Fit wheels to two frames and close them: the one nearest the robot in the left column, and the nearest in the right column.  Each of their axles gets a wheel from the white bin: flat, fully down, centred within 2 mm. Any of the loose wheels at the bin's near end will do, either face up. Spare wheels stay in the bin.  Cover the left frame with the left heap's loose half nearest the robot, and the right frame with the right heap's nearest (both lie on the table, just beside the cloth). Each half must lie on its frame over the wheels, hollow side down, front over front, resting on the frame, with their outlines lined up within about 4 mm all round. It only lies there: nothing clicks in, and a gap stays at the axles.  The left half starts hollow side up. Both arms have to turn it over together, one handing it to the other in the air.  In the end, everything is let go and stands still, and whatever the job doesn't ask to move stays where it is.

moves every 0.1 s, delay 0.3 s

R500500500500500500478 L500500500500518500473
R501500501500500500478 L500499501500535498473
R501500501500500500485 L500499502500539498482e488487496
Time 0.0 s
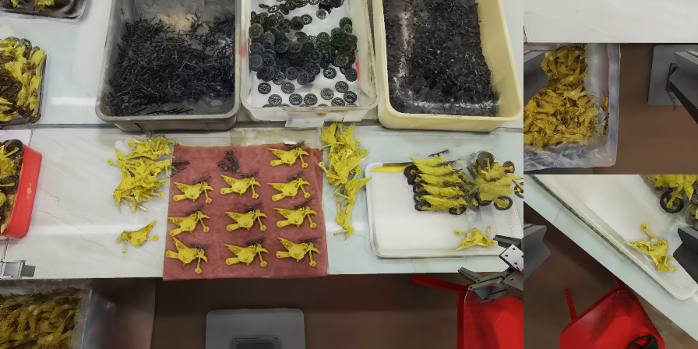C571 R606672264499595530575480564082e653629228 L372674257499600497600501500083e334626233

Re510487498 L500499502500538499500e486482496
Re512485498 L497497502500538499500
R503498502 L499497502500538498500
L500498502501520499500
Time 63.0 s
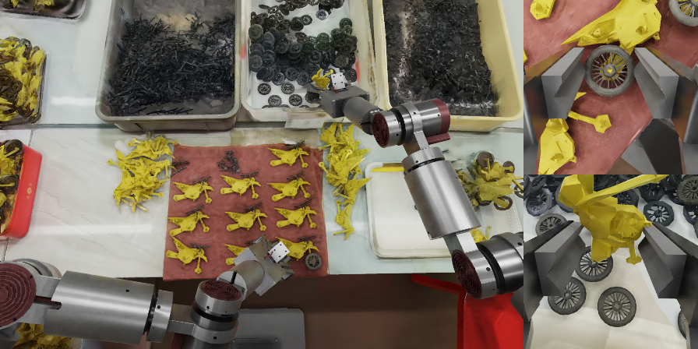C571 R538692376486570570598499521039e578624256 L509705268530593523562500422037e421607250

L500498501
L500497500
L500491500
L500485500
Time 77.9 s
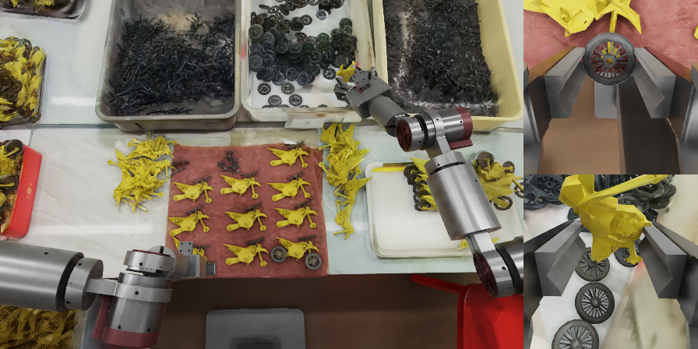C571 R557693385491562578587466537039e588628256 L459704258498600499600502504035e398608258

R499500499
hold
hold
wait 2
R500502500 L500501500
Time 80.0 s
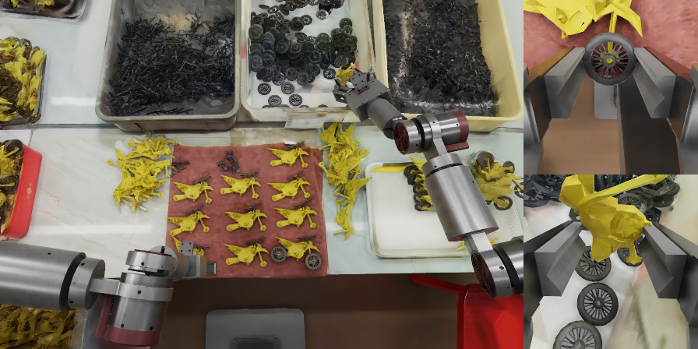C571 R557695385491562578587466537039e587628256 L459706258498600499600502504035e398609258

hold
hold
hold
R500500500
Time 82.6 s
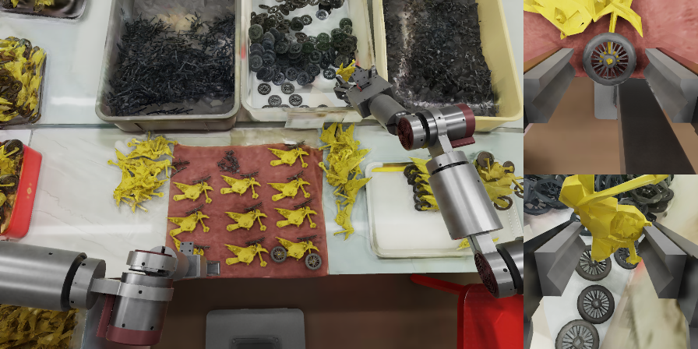C571 R556691384491562578587466537039e588629256 L459706258498600499600502504051e398609258

L500479501
L501474501
L501484501
L500495501
hold
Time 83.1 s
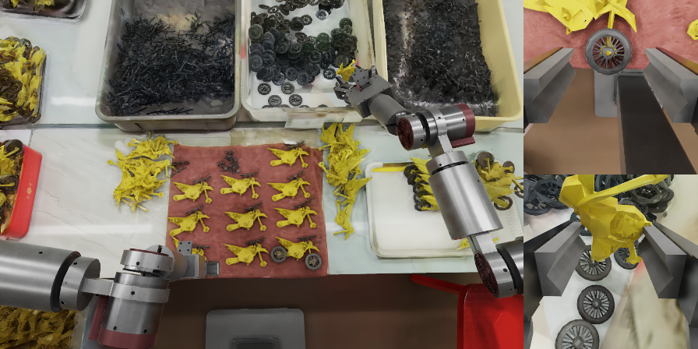C571 R556691384491562578587466537039e588629256 L459700258498600499600502504051e398606259

hold
hold
L501498501499500499500e497500501
L504496502498500497500e493499501
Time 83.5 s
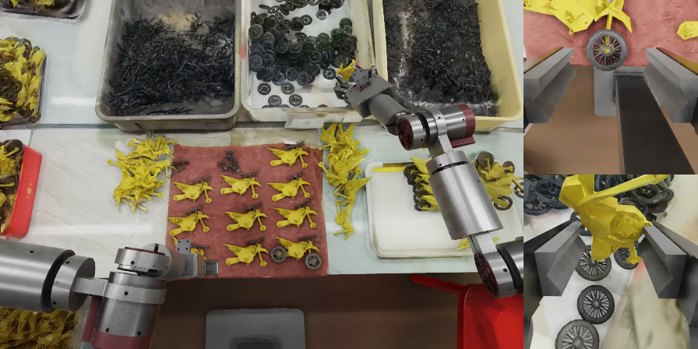C571 R556691384491562578587466537039e588629256 L460697258499600499600501503051e398604259

L508492503496501493500e487498502
L512487507495502490500e481497503
L515480512494501487500e476497503
L519472517494501483500e471496503
L521465524496501479500e466495502
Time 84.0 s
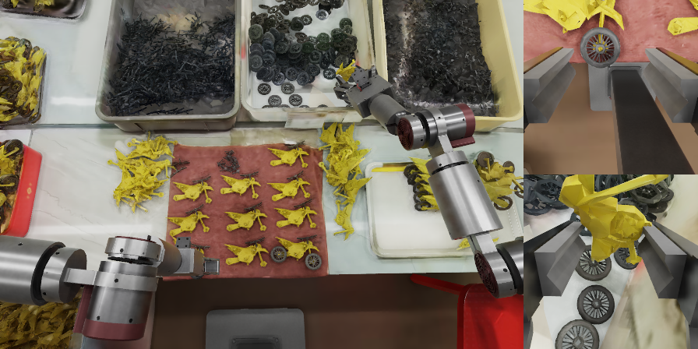C571 R556691384491562578587466537039e588629256 L461695259505600495600495501051e393603260

L521457531498501477500e464495500
L520446540500500474500e462495498
L517436548504499472500e460495496
L510427555508498471500e459495494
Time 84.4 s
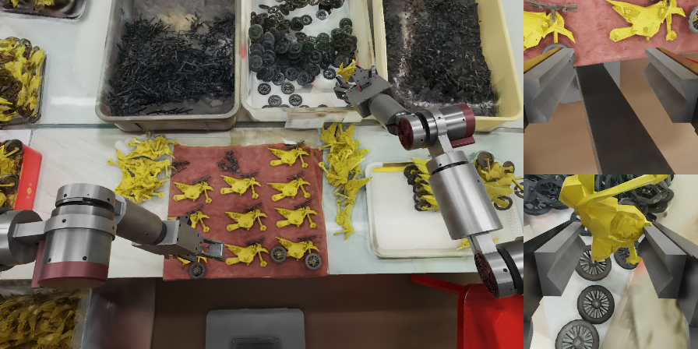C571 R556691384491562578587466537039e588629256 L469685264527595487596473499051e384602260

L502420561511496472500e460495491
L491417563513495473500e462495490
L482413564516494474500e463496488
L472413562517492476500e465496486
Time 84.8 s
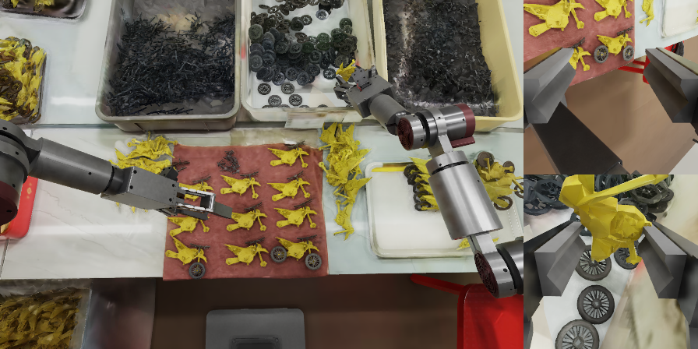C571 R556691384491562578587466537039e588629256 L477655286566575494574433492051e366600258

L465416557517491479500e469497486
L460422550516490482500e473497486
L461434540515491486500e477498487
L464446531513492489500e482498489
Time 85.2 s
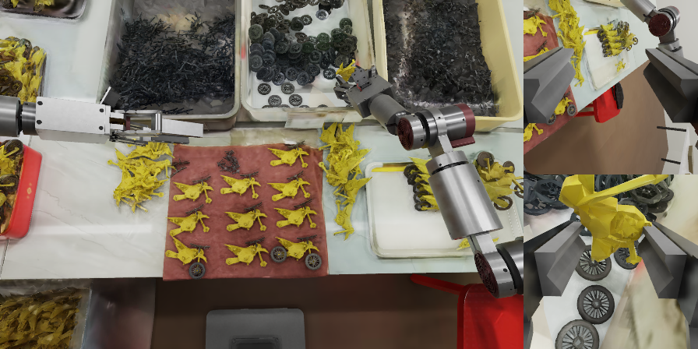C571 R556691384491562578587466537039e588629256 L470619312588545515547415478051e351598253

L471459523509494492500e487499492
L482476513505496495500e492499495
L493490504502498498500e496500498
L498498501
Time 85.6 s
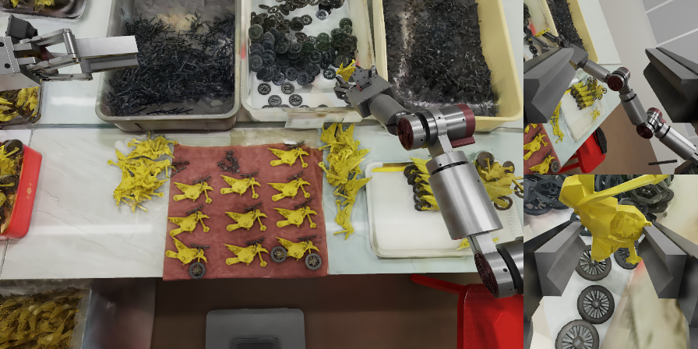C571 R556691384491562578587466537039e588629256 L455593327592522532534413464051e343597249

hold
hold
hold
R496497500499501502490e497496501
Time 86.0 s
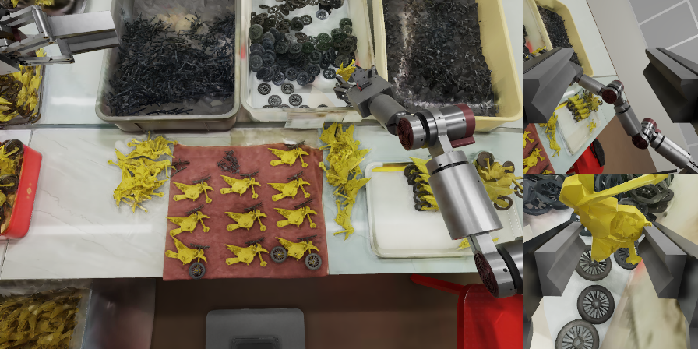C571 R556691384491562578587466537039e588628256 L452588330592518535532413462051e341597248

R482489499498503509490e493494502
R462475498497506518490e488492503
R444463494495507526490e482489503
R429449490493507532490e479487503
R418438484489507538490e475483503
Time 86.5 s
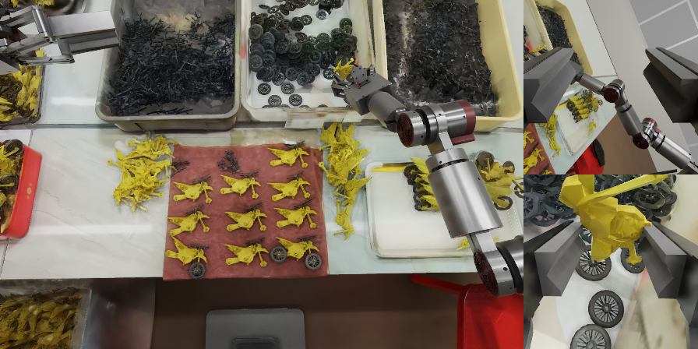C571 R552688384489563577591475534039e586627256 L452588330592518535532413462051e341597248

R411425477487506541490e473480502
R410416469485504541490e474480501
R411408460484501541490e474479499
R418403454483499539490e474479498
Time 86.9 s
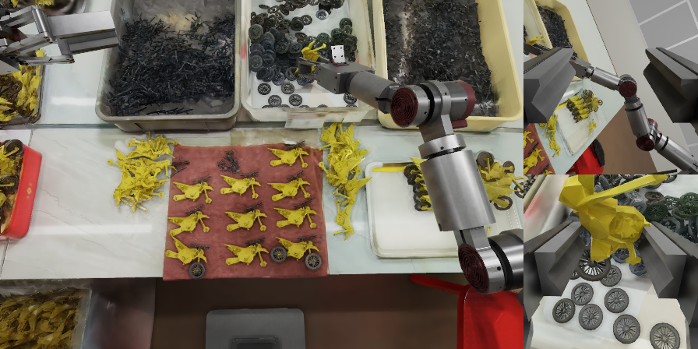C571 R522666378466562570594527521039e578621257 L452588330592518536532413462051e341597248

R430406449482496535490e476479497
R441410447483494531490e478480496
R453418448485493527490e481482495
R465431454487493521490e484485496
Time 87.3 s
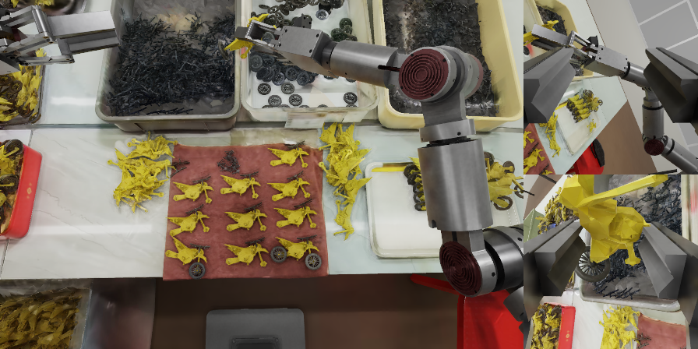C571 R488628361434549556562579503039e568613257 L452588330592518536532413462051e341597248

R476449464490494515490e488488497
R487469478495496508490e493493498
R495489492499499503490e497498499
R499498499
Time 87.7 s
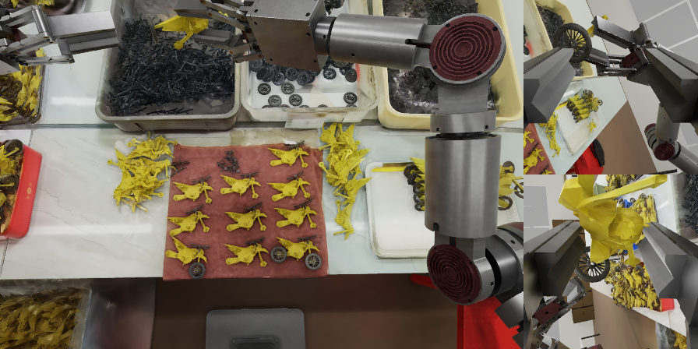C571 R471600343416534542532594488039e561606256 L452588330592518536532413462051e341597248

R499500499
R500500499
R500500500
hold
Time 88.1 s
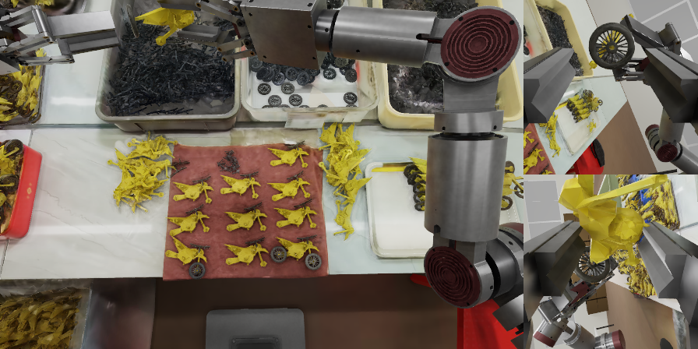C571 R468591338412529538525596485039e559604255 L452588330592518536532413462051e341597248

hold
L505500503e505498503
L515499509e513495509
L518498510e516493510
L511498504e509496506
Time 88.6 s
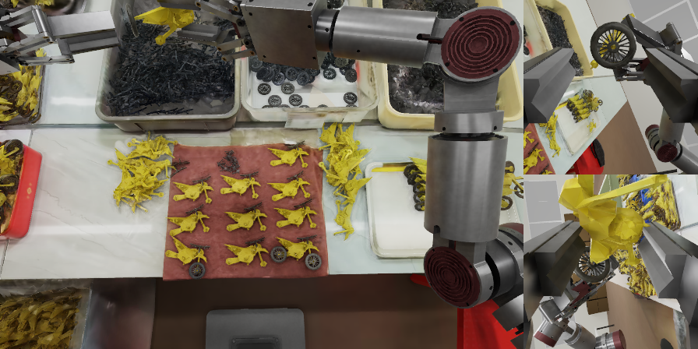C571 R468591337412529538525596485039e559604255 L452588330592518536532413462051e341597248

L503499500
hold
hold
hold
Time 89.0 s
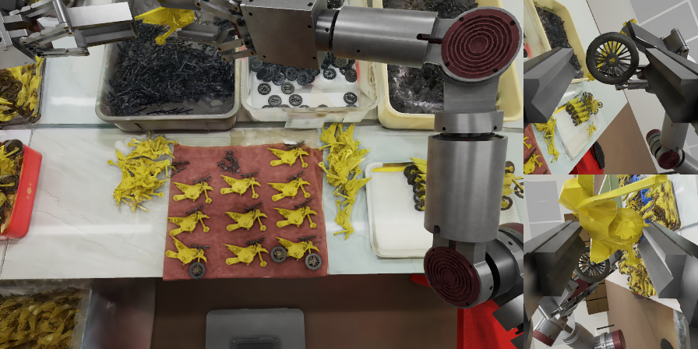C571 R468591337412529538525596485039e559604255 L456588333592518536532413462051e345595250

L501499501500500500479
L501499501500500500479
L501499500500500500488
hold
R501501500 L499500499
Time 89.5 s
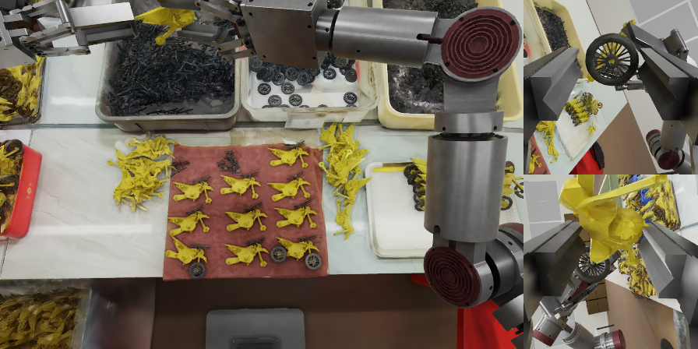C571 R468591338412529538525596485039e559604255 L457588333592518536532413462039e345595250

R503501501 L498500498
R503500501 L497499499500500500506
R503501501e508500504 L497499499
R503501501e509500504 L498500499
R504501503 L497500500
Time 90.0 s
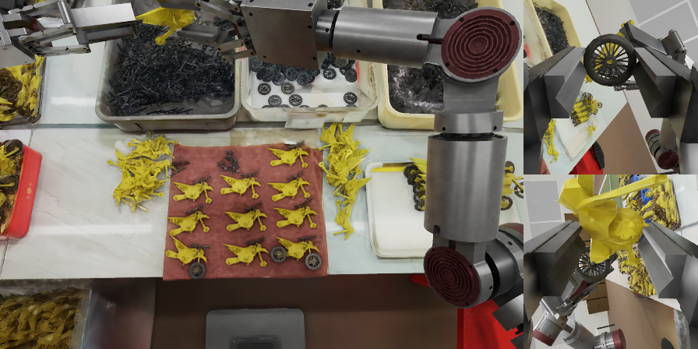C571 R468591337412529538525596485039e559605255 L456588333592518536532413462035e345595250

R503501502 L497499500
R503501502 L497499499
R503501502 L497500499
R503500501 L497500500
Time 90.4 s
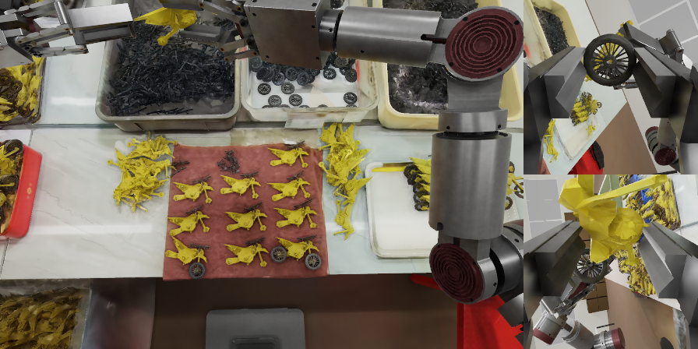C571 R469591337412529538525596485039e561605256 L456587332592518536532413462035e344595250

R503501501 L498500499
R503501501 L498499499
R503501501 L498499500
R502501501 L498500499
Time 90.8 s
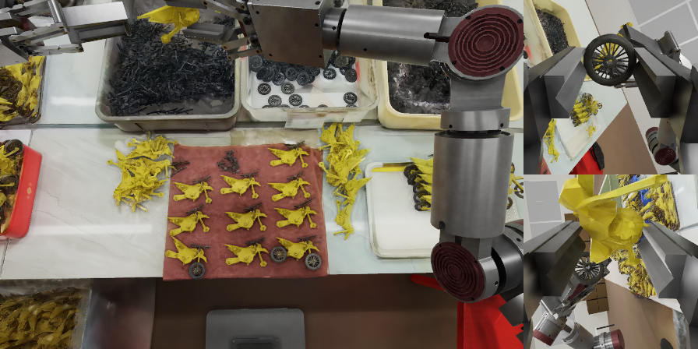C571 R470591338412529538525596485039e562605256 L454587333592518536532413462035e344595249

Re506499503
Re505499503
R502501501
hold
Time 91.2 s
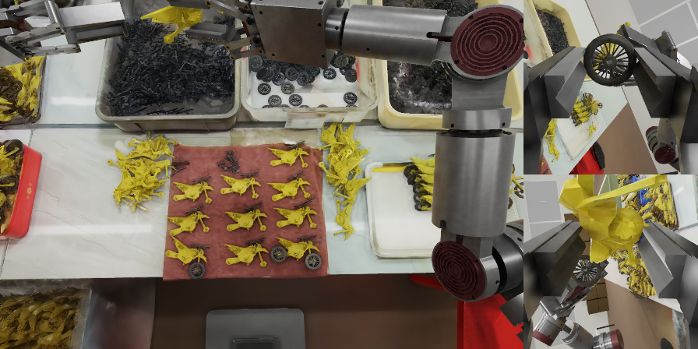C571 R471591338412529538525596485039e562605256 L454587332592518536532413462035e343595249

hold
hold
L506512495500502503500e504500502
L524547480500508513500e511501506
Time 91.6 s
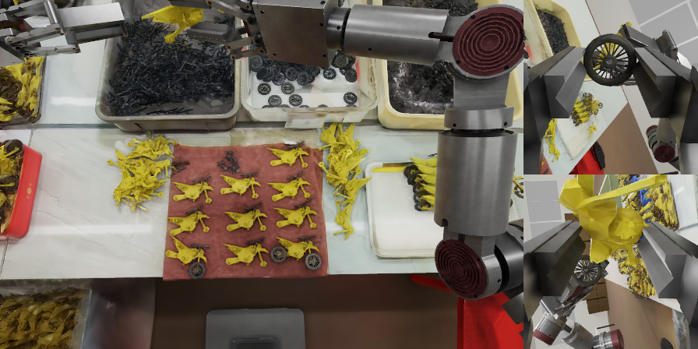C571 R471591339412529538525596485039e563606257 L454587332592518536532413462035e344595249

L540593458500515526500e521501512
L542627436501521536500e529502515
L529650419502527543500e536503516
L512590448501517526500e523502510
L495585448502519526500e524504509
